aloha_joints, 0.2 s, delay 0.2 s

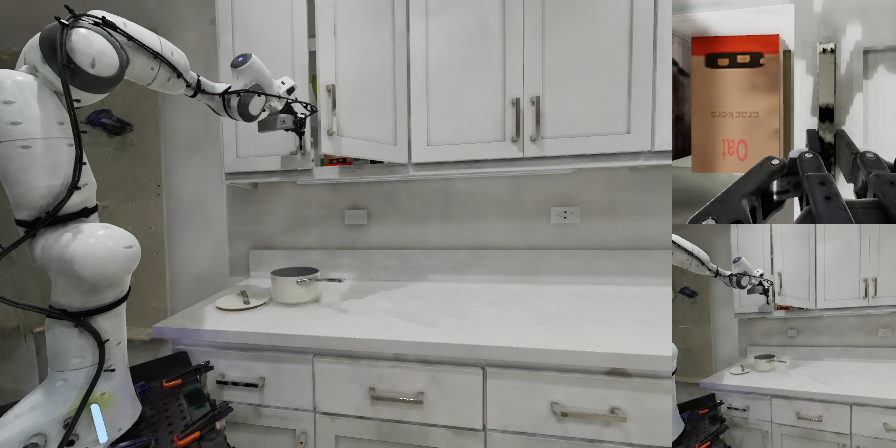R joints 22 -15 -1 -107 21 161 -24, 620 242 662, 82 45 -34, -48 88 0, 14. Camera 58 -678 342, 62 78 -4, 78 -62 -2
[0.386, -0.253, -0.012, -1.874, 0.360, 2.817, -0.416, 0.16]

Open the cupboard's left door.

[0.337, -0.418, 0.017, -2.031, 0.320, 2.817, -0.362, 0.00]
